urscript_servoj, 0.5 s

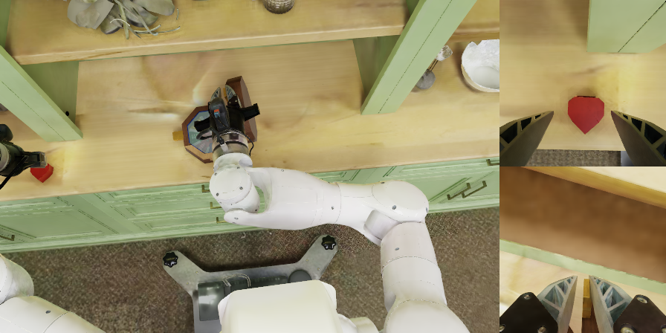R joints -34 -73 14 -104 75 26 -82, 578 41 416, 96 1 -29, 8 -97 23, 17. L joints 7 -32 5 -36 -51 56 -47, 511 569 257, 25 0 -97, -1 -100 0, 66. Camera 89 35 1233, 34 -4 -94, -11 -99 0
servoj([-0.5923, -1.2725, 0.2429, -1.8228, 1.3107, 0.4455, -1.4323]) # right
rq_move(206) # right
servoj([0.1214, -0.5591, 0.0860, -0.6261, -0.8933, 0.9848, -0.8166]) # left
rq_move(60) # left

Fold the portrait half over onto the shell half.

servoj([-0.5592, -1.4109, 0.0783, -1.6416, 1.1383, 0.6528, -1.3186]) # right
rq_move(209) # right
rq_move(57) # left
